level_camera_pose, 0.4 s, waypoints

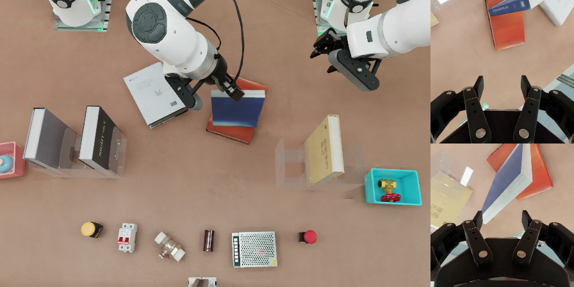R 47 754 408, 45 89 12, -55 16 82, 67. L 277 708 454, -34 90 27, -79 -43 44, 60. Camera 1045, 0 95 31, 100 0 0
R512688352545589512445516582067 L569677364466590527421457544060

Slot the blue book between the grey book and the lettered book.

R513687352530595503476505597067 L574678365470592526419461544060
